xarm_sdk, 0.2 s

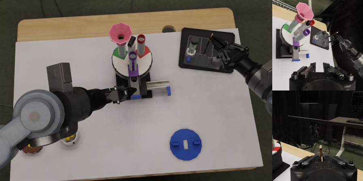R 656 -223 165, 81 49 -31, 52 -85 0, 6. L 466 38 282, 36 -61 -71, -12 -78 61, 20. Camera 175 44 1147, 32 -2 -95, -7 -100 0
right.set_servo_cartesian([656.2, -222.9, 164.6, -179.1, -72.0, 30.4])
right.set_gripper_position(48)
left.set_servo_cartesian([466.4, 37.5, 282.4, 139.3, -20.5, 8.2])
left.set_gripper_position(165)

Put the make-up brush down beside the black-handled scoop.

right.set_servo_cartesian([655.3, -223.5, 152.8, -179.6, -72.0, 30.9])
right.set_gripper_position(0)
left.set_servo_cartesian([466.4, 37.5, 282.5, 139.3, -20.5, 8.2])
left.set_gripper_position(173)
